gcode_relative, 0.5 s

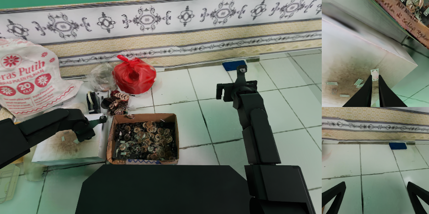R 611 -277 352, 85 -10 -52, -1 -99 17, 99. L 439 371 160, -10 11 -99, -82 -58 2, 10. Base. Camera 218 25 835, 50 0 -86, 1 -100 1

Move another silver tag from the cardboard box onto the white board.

T2 G91 G1 X6.7 Y68.3 Z-4.8 A0.0 B0.1 C-4.0 S7.5
